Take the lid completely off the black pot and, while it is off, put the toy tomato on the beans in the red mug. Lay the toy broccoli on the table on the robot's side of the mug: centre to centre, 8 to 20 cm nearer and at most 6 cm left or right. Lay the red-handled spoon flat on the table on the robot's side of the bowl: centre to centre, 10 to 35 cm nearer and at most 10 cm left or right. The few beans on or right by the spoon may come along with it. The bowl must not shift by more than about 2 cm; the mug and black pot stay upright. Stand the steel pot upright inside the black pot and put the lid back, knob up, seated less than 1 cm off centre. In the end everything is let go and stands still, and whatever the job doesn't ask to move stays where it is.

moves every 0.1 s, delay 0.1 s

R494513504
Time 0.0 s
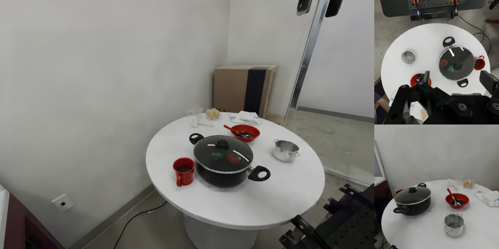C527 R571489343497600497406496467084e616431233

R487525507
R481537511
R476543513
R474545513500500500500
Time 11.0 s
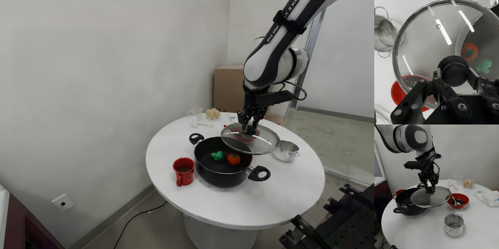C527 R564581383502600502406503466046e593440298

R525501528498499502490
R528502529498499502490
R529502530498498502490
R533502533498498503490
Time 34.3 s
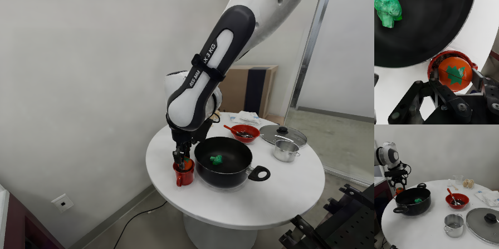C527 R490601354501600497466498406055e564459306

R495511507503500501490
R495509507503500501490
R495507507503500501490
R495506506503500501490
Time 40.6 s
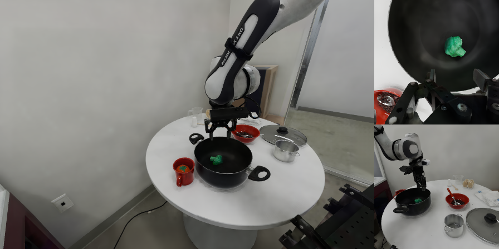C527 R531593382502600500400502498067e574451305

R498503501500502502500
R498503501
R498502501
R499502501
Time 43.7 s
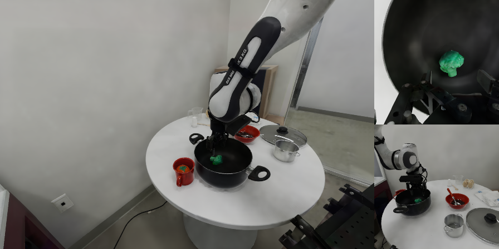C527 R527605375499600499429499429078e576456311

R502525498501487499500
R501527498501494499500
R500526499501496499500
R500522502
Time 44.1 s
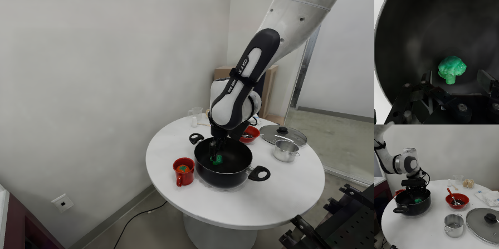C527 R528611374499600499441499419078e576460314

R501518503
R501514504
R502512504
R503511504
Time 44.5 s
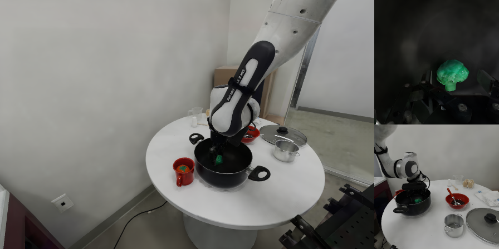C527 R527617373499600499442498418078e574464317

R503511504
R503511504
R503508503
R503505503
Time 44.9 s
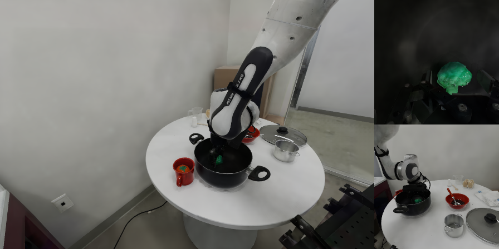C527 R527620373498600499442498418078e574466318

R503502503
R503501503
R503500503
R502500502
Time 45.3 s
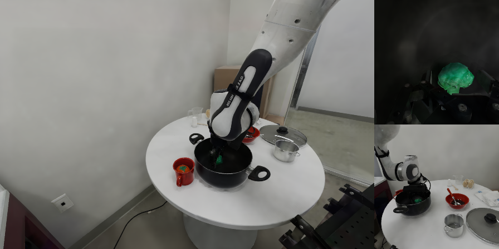C527 R527621374499600499443499418078e574467318

hold
hold
hold
hold
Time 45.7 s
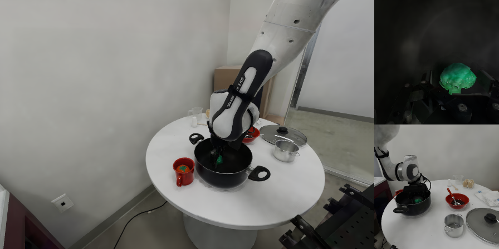C527 R528621374500600500444500417078e573467318

hold
hold
hold
hold
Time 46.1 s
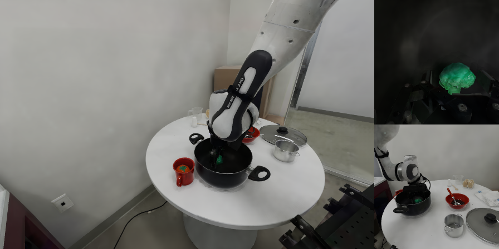C527 R527621374500600500444501417078e573467318

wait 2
R500500500500500500460
R500500500500500500460
R500500500500500500460
R500500500500500500460
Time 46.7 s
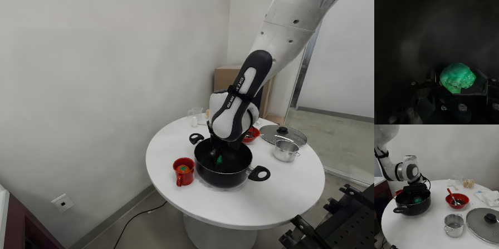C527 R528621374500600500444501417061e573467318

R500500500500500500460
R500500500499500500460
R500500500499500500460
R500500500499500500460
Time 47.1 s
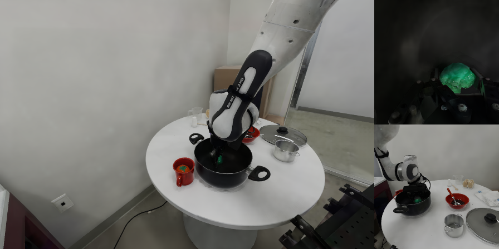C527 R527621374500600501444501417054e573467318

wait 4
R500485497499503500490
R498469494499506500490
R493450483500514500490
R489433471500521500490
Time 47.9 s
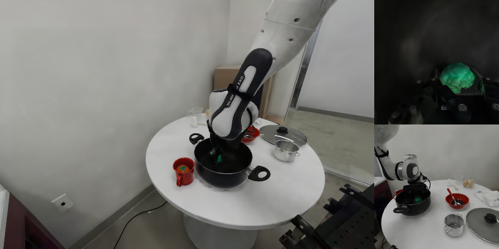C527 R527619375500600501441501419054e573465317

R484429452499526500490
R489444455499519500490
R488449446499520500490
R491460447499519500490
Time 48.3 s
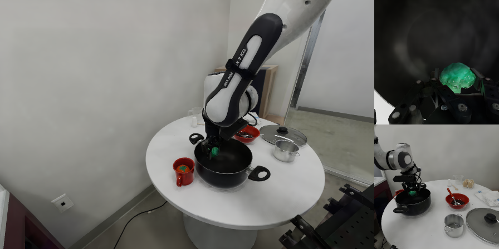C527 R520603368499600501426500433054e574454308

R491466446499520499490
R490468446499520499490
R495475458500515499490
R495476459500515499490
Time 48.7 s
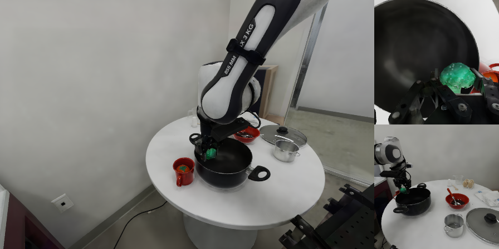C527 R515595355500600500415500447054e573447298

R495477459500516500490
R493476454500518500490
R496479463500514500490
R494486460500515500490
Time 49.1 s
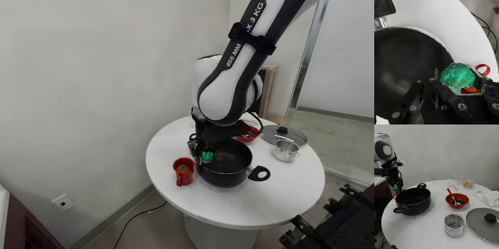C527 R511590345500600500408500460054e573443292

R493493458500517500490
R496496465500514499490
R497510469500514500490
R497521474500516500490
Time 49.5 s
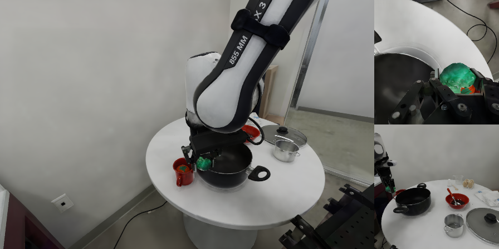C527 R507589334501600500404501472054e572441287

R499526480501515501490
R498537485501516501490
R499544490501517501490
R499549494501518501490
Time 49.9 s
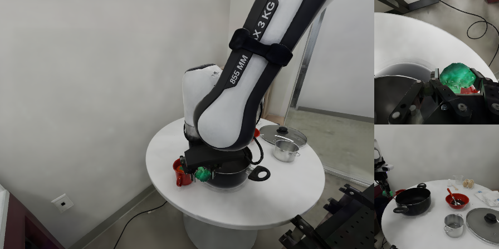C527 R506596329501600500401501486053e567444287

R499540497501515501490
R497537500501512502490
R496531502501510502490
R496528503501508501490
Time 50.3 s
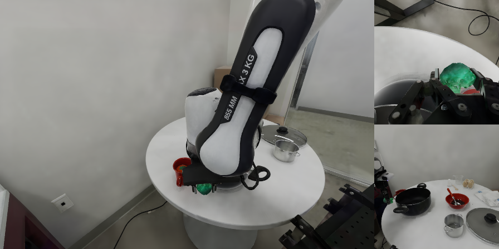C527 R507609327501600499400501500053e560450291

R497524503501507501490
R496521503502506501490
R496514502502505501490
R497512502502504501490
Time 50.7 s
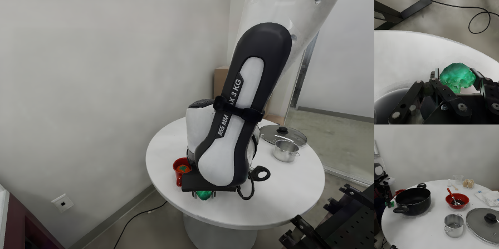C527 R507616327501600499400501505053e556455293

R497510501502503501490
R498510502
R499510502
R499511502
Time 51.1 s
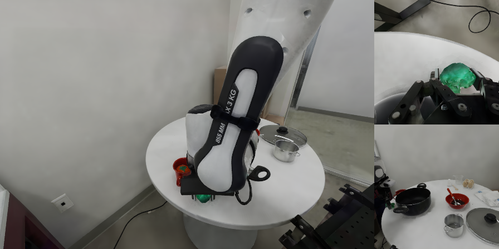C527 R506619327501600499400501507053e554458294

R499509502
R499506502
R498503502
R498501502
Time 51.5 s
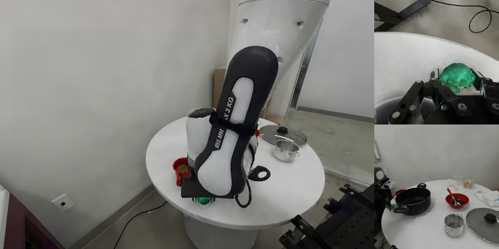C527 R506621327501600499400501507053e553460295

R499500502
hold
hold
hold
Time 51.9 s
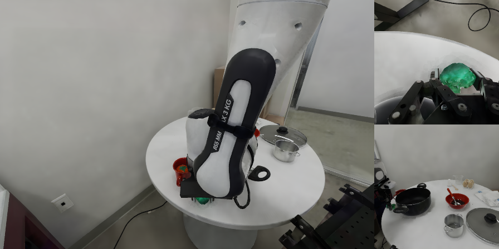C527 R506621327500600500400500508053e552460294

hold
R502500499
R502500499
hold
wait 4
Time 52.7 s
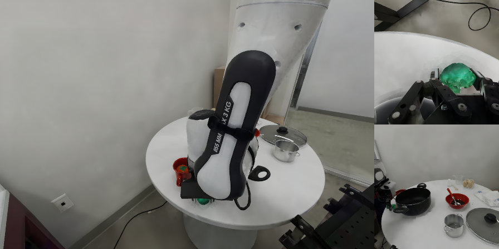C527 R506622327500600501400500509053e552460294

hold
R500498500500499500518
R500498500500499500518
R500497500500499500518
R500497500500499500511
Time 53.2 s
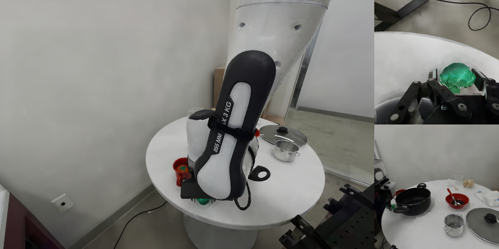C527 R506622327500600501400500509064e552460294

R500496500
R500496500
R500483500
R500470500
R500448500
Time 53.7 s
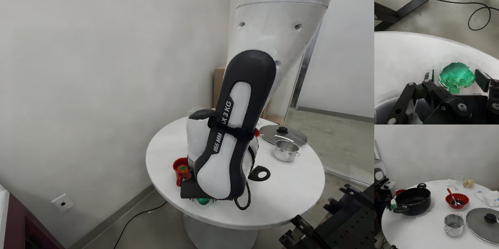C527 R506621328500600501400500509071e552459293

R503430498
R510424499
R517423500
R532435507
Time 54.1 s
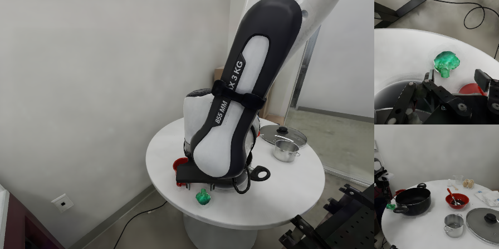C527 R504605329499600502400498509071e560450289

R544448513498498498500
R552466518498498498500
R555479521
R554487521
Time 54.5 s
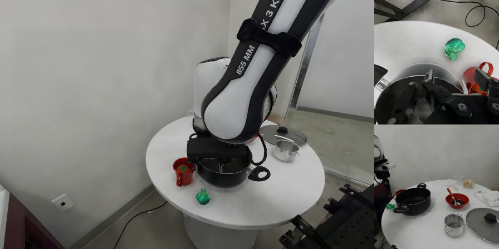C527 R513591334499600502400499509071e571440284

R538492513
R535494513
R535495515
R541496519
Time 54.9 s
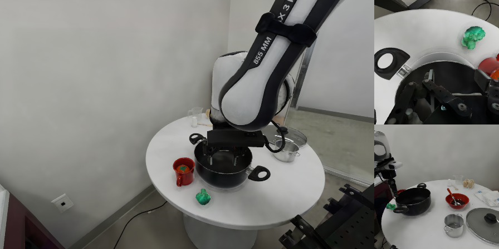C527 R524590340500600501400500509071e576438284

R533496516
R535496518
R535496518
R539497521
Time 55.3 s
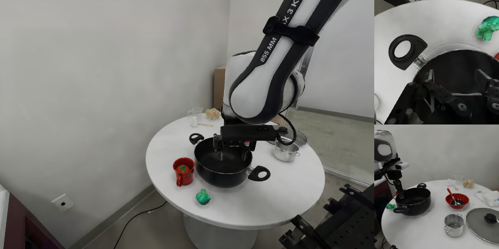C527 R536590345501600500400501509071e580437286

R531497517
R533497519
R534497520
R539498522
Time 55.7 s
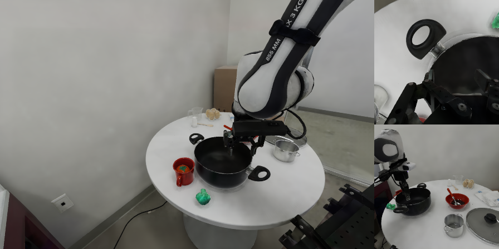C527 R545591351501600500400501509071e583437288

R531497518
R533498519
R534499520
R538499523
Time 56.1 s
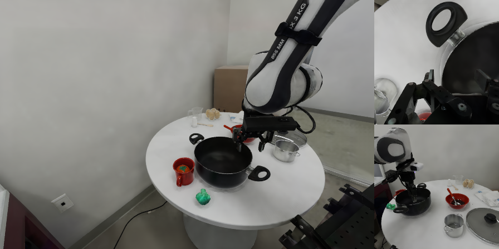C527 R555591357501600500400501509071e586437290

R530499519
R532500522
R532501524
R537502528
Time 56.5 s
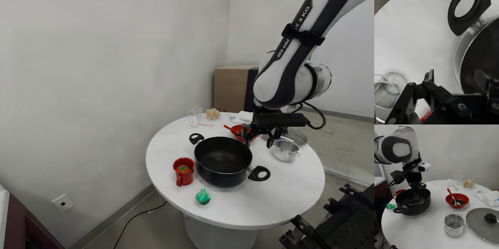C527 R565591361501600500400501509071e589437292

R530502524
R532504525
R533505526499497500500
R537506529
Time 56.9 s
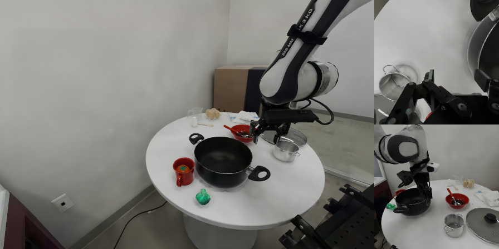C527 R574590366500600501400500509071e592438294

R530505525
R532506525
R531505524
R531505523
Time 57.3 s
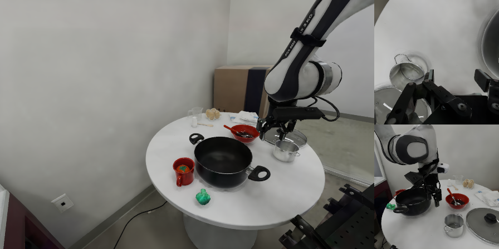C527 R585591373500600502400500508071e594439298

R529505522
R520504516
R516504514
R514504512
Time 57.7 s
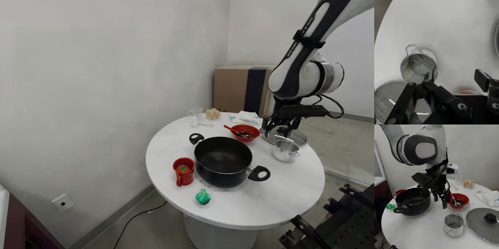C527 R593592378500600502400500508071e596441300

R513503512
R514503511
R513503511
R512503510
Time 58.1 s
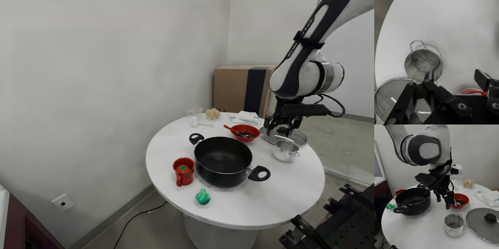C527 R596592380501600502400500507071e597442302

R511503510
R511503510
R509503508
R507503506
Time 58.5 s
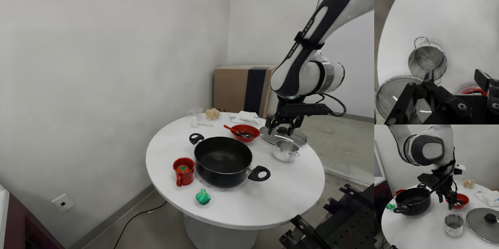C527 R598592382501600502400500507071e598442303

R505502505
R503502504
R503502504
R503502504
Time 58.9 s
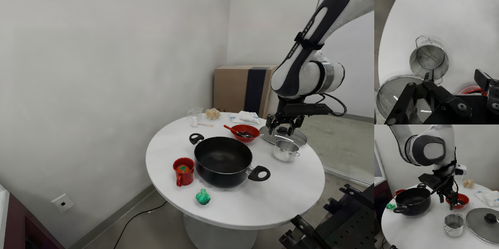C527 R599592383501600502400500507071e598443303

R503502504
R502502504
R500501502
hold
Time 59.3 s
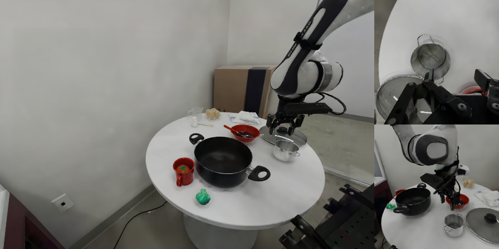C527 R600593384500600500400500506071e598443304

R498500499
R498499499
R499499499
hold
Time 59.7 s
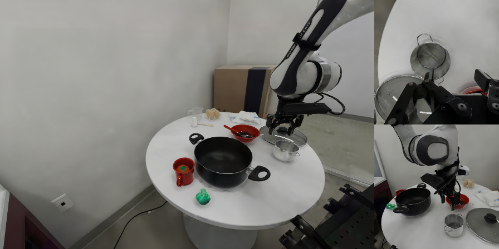C527 R600593384500600500400500506071e598444305

hold
hold
R500510499501501500475
R500520500501501500475
R500530500501501500478
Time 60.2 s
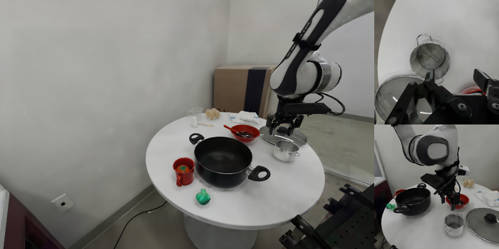C527 R599594384500600499400500507063e598444305

R501536502501501500488
R501535504
R501531507
R501525508
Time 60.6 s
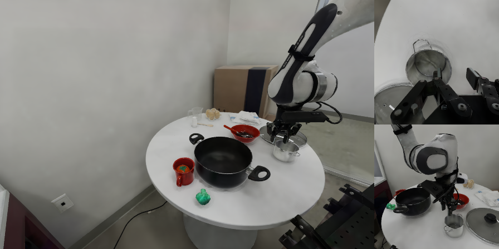C527 R599602382499600498400500508045e598448310

R501520508
R501516508
R501514507
R501513507
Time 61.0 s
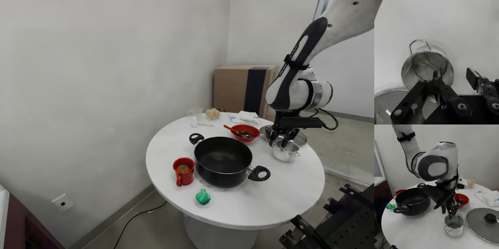C527 R599607382499600498400500508045e598452314

R501513506
R502512506
R502509506
R502507506
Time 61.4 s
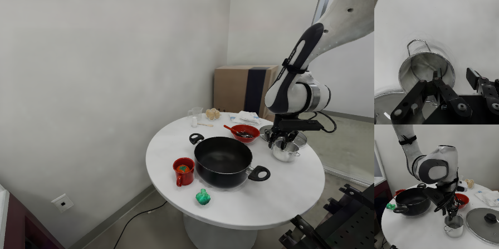C527 R599610383499600498400500508045e598454316

R501504506
R501503505
R501502505
R501503505
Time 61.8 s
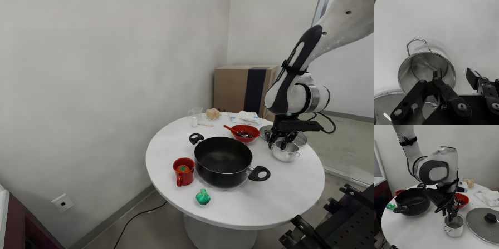C527 R599611383499600498400500508045e598454316

R501503504
R501502502
hold
hold
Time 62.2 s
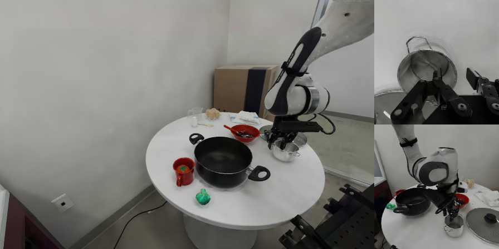C527 R600612384500600500400500508045e598455317

hold
hold
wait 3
R500500499500500500460
R500500499500500500460
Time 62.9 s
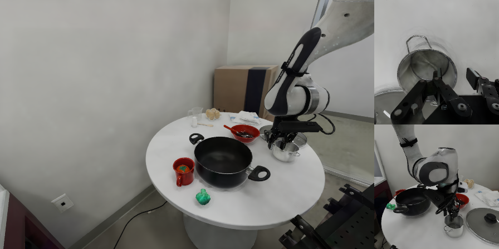C527 R600612384500600500400500508044e598455317

R500500499500500500460
R500500499500500500468
R500500499500500500477
R500500499500500500487
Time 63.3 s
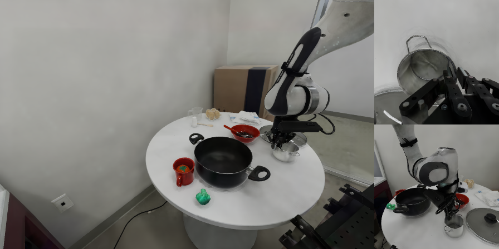C527 R600612384500600500400500508010e598455317

R500500499500500500495
R500500499500500500495
R500500499500500500495
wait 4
R500484499500498500495
R499468499500497500495
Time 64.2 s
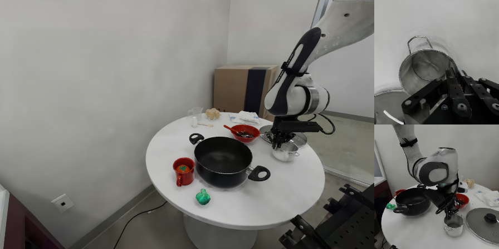C527 R600612384500600500400500508005e598454316

R493447496500492500495
R487430492499487499496
R471423485499484499496
R458424478499482499496
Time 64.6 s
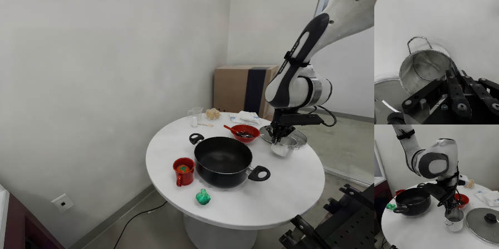C527 R597602386499600501400499500005e598449311

R452439473499484499496
R453455472498485498496
R456468473498487498496
R470478479498491498496
